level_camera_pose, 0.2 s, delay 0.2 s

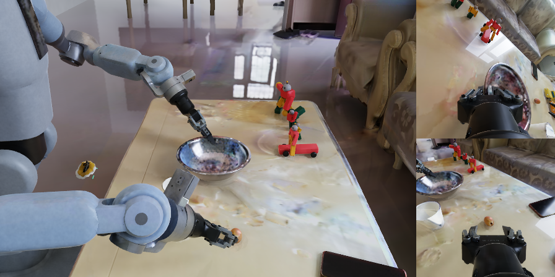R 34 596 646, 48 67 56, 76 -1 -64, 70. L 14 606 1082, 60 66 -45, 10 -62 -78, 23. Camera 656, 0 48 88, 100 0 0
R509649412548567556576499436070 L504652520560566455510438422023

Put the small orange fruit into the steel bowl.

R515658419548567557577500436052 L500647523560567455509439421040
